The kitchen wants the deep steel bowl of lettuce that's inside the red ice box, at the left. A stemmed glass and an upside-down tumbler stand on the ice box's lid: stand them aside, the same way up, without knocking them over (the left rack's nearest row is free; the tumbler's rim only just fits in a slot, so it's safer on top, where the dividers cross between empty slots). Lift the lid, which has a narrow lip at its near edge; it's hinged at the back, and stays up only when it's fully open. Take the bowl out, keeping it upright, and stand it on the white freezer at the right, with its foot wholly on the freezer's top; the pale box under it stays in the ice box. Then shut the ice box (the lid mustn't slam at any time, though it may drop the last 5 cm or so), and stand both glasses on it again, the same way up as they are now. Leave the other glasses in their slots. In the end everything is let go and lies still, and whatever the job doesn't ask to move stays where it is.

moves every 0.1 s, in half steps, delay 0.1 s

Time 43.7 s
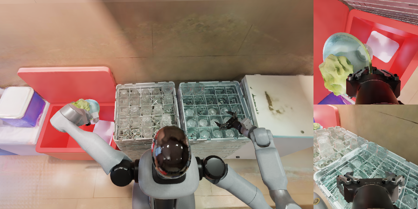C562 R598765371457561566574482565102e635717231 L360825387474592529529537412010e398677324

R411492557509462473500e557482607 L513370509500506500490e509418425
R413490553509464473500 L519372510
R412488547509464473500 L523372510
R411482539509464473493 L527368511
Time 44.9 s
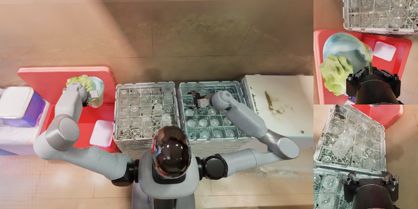C562 R545754392455578543484446582082e646710303 L386753390481592534509536407010e417639288

R421456514512464475491 L620452517502542502490
R421454512512464475487 L622472514502546500490
R421456510509466473491 L618484513502546500490e484508483
R420456508509466473487 L616492511502546500490e477512492
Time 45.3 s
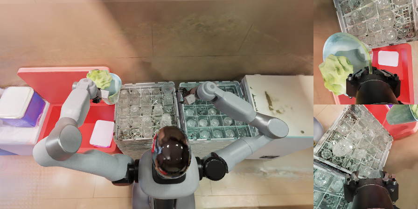C562 R528746394460584538453446570068e636701325 L411745392492592538480536409010e420637282

R423456509511466473491e423418572 L620496513504546498490
R423456509511466473486e415408558 L622498514504546498490
R423456509511466471490 L620500513502546498490
R423456509509466473486 L616498513502544500490e485512530
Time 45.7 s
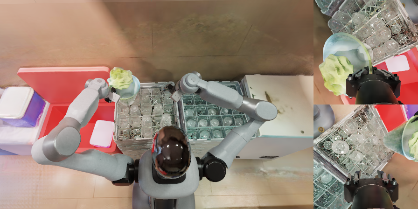C562 R512738394468588535427454550053e619686340 L435746394506592539451536421010e417638284

R423456511510468475491 L608498514502540500490e485514534
R439464512508476481491e420418508 L583496510502530498490
R455472508507484487495e441420490 L557494511504520498490
R487484511505494491500 L525490512504508498490
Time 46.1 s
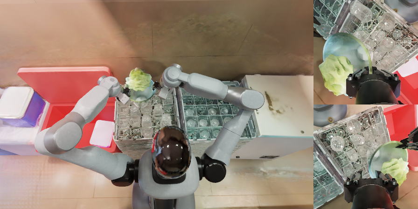C562 R497731395475591533411464530041e602673347 L454747395516592535432536436010e416639290

R497494506 L511490509
R502500504 L501490510
L501492508
L503492508
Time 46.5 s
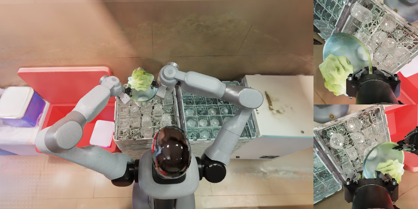C562 R496730396476591534410466528039e599668346 L456747395517592535431537438010e416640291

L503492508
L503492508
L503490508
L503490508
L501492506
L501494506
L501494506
L501494506
L501494506
L501494506
L500494504
L500496502
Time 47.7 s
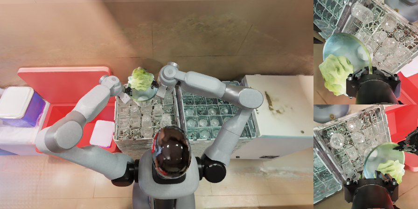C562 R496730396477591534410466528039e599669346 L456746396517592536431537438010e416640291

L500496502
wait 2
R504514500
R508530501
R507548507
R501558512e500494496
R495558513e492488497
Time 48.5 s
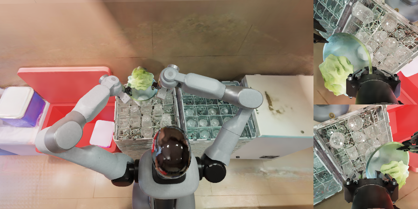C562 R497736397476591534410466528039e600670346 L456746396517592536431537438010e416640291

R493550515
R491542513
R491540513
R495524509
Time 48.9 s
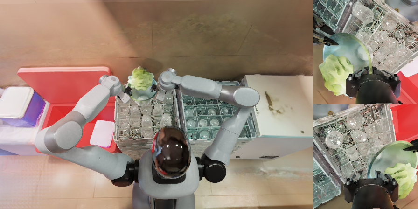C562 R495746400477591534410466528039e598670347 L456746396517592536431538438010e416640291

R496514504
R498506504500502502461
R498504502500502502461
R500502502500500500473e498492496
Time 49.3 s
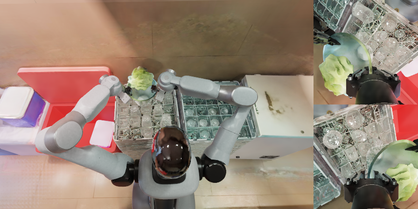C562 R495748401477591534410466528018e597671348 L456746396517592536431538438010e416640291

R498502500500500500491e498490496
R498502500500500500491
R498502498500500500491
hold
